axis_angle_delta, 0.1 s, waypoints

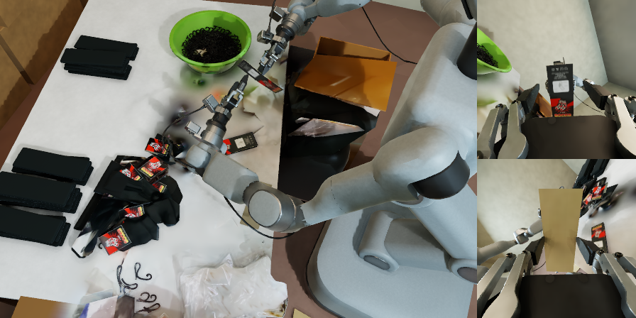R 506 -104 268, 0 97 -25, 50 -22 -84, 63. L 545 -52 277, 3 -97 26, -50 21 84, 82. Camera 151 695 1192, 24 -45 -86, -87 -49 1

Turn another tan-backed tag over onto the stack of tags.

right position: 0.0 -0.1 0.0; rotation: 0.12 -0.23 0.97 0.4; gripper: 5.8
left position: 0.1 -1.7 0.6; rotation: -0.75 0.44 0.50 1.1; gripper: 8.2
